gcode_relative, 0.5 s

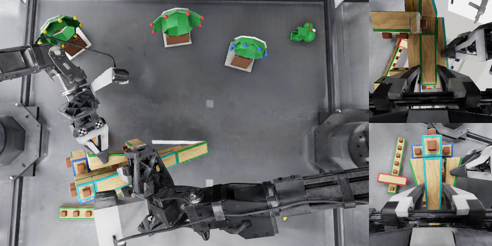R -75 108 185, 9 67 -74, 96 15 25, 31. L -28 153 173, -86 -37 -35, -17 -44 88, 31. Camera -7 -11 712, 9 -1 -100, 2 -100 1

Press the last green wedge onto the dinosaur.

T1 G91 G1 X4.2 Y1.4 Z1.7 A0.3 B-0.6 C0.1 S0.0
T2 G91 G1 X-0.4 Y-2.5 Z-2.2 A0.0 B-0.1 C0.8 S0.0
